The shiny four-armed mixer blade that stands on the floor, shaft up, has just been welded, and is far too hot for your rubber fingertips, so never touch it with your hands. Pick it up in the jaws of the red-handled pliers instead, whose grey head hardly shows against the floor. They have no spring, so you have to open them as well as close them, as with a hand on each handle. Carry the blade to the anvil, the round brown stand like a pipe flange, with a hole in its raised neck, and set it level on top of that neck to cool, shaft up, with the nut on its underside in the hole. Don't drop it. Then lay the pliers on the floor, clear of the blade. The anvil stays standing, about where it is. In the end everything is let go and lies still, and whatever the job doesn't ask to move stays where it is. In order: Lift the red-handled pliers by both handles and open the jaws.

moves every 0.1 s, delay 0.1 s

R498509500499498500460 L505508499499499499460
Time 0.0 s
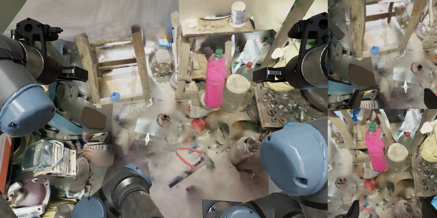C561 R570606331503587550600499495087 L424609339501588547600500496087

R497517500499495500460 L510517498497498499460
R493537499497489499460 L521536495494495497460
R490554499496485499490 L531552493491493496490
R486572498495480499460 L542571491488491495460
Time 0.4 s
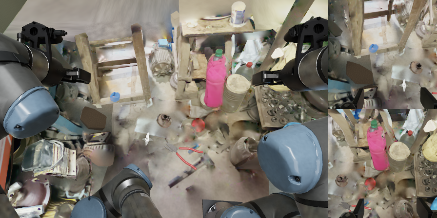C561 R570610331502587549600499499068 L426613338502589545600499498071

R483586497494476499474 L551584489486490494472
R481595497493474499488 L558593487484489494487
R479600496493473499487 L562598486484488493488
R478603496493473499500 L565600485484488493491
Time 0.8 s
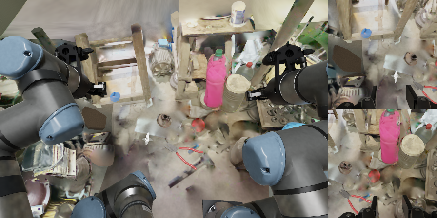C561 R566629330494589544598498517037 L437632336503594535600494507040

R478604496493473499500 L567601484484488493500
R478604496493473499500 L567601484484488493500
R478604495493473499500 L568601484483488493500
R478604495493473499500 L568601484483488494500
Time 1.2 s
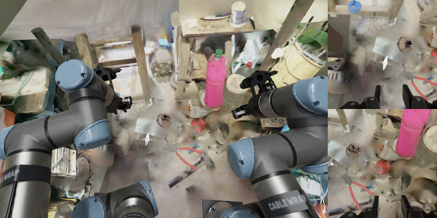C561 R560654330486592537592499539035 L453656333506597523598489518034

R478604495493473499500 L568601483483488494500
R479604495493472498500 L568601483483488494500
R479604494493472498500 L567602483484488493500
R479604494492472498500 L567602483483488493500
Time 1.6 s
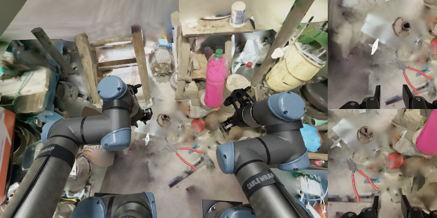C561 R555679329480594527581501559035 L469680330510599510595487529034

R479605494492471499500 L566603483483487493500
R479606494492471499500 L565603483483487493500
R480607494492470499500 L564604483482487492500
R480608494492469499500 L562605484482486492500
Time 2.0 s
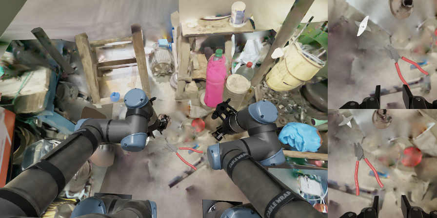C561 R550704328476596516565504576035 L485705326516599497590486541034

R481609494492468499500 L560607484481486492500
R482611494491466498500 L556609485480485491500
R483612495491465498500 L552610487479484491500
R486608495491467498500 L544606488481486491500
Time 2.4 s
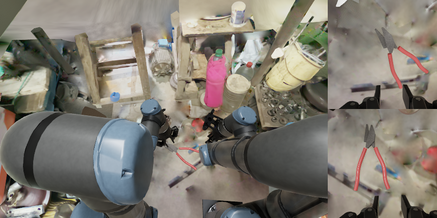C561 R546730327475597502543509590035 L499730323524596484584488553034

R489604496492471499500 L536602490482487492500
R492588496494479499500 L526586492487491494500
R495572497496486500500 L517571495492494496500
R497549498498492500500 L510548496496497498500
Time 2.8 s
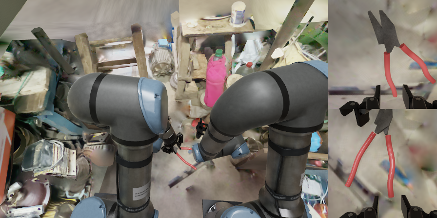C561 R543754326477597490520515597035 L509754321533591473577491563034

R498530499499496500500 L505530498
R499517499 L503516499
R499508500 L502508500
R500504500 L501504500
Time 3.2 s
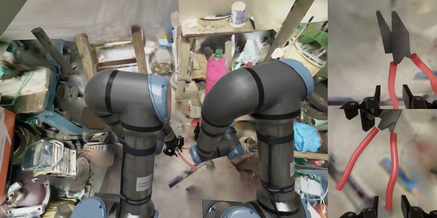C561 R542763326478597487515516597035 L510763320534590472576492565034

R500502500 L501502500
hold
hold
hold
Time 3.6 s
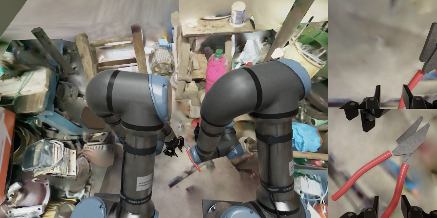C561 R542764326478597487515516598035 L510764320534590472576492565034

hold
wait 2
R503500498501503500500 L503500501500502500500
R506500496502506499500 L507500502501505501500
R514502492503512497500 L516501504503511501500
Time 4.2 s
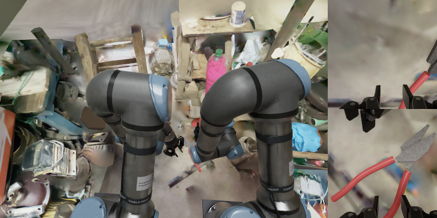C561 R542764326478597488515516598035 L511764320534590472576492565034

R521503488504517496500 L523501506504516501500
R529504483505524494500 L532502509506523502500
R535505479506529493500 L539502510507527502500
R537505478506530493500 L541503510508528502500
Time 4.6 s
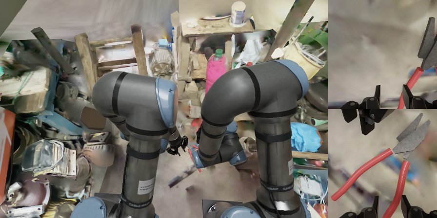C561 R547765324480598494528512595035 L516764321530591471583490555034

R537504478507529493500 L540503509507528502500
R531503482506525495500 L534503508506524501500
R525502485505520496500 L528503506505519501500
R517502490503514497500 L518502504503513501500
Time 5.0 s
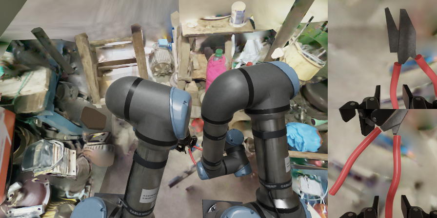C561 R555766319485599503550505586035 L525765324522593470593489534034

R511501493502509498500 L511502502502508501500
R506501496501505499500 L505501501501504501500
R503500497 L502501500
R502500498
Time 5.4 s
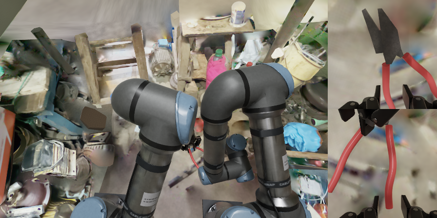C561 R558766317487599507558502582035 L529765325519594471596489526034

hold
hold
hold
hold
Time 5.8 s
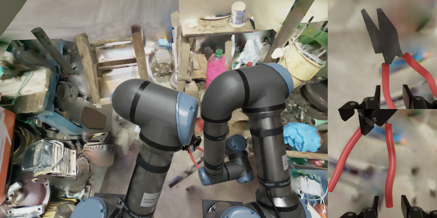C561 R558766317487599507559502581035 L529765324518594471596489526034

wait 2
R499507500 L499506500
R499513500 L498513499
R499521500 L498521499
R499526501 L498527500
R499524501 L498524500
R499520501 L499520501
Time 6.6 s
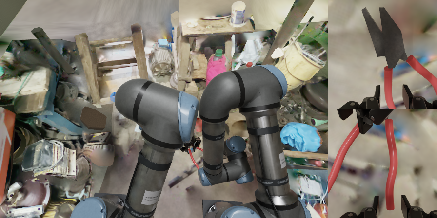C561 R559770316487599507559502581035 L528769324518594470596489526034

R499514501 L499514501
R499510501 L500510501
R499506501 L500506501
R499504501 L500504501
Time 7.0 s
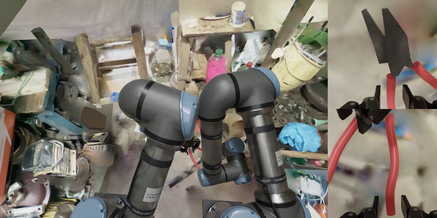C561 R559774316487599507559502581035 L528773324518594470596489526034

R499502501 L500502501
hold
hold
hold
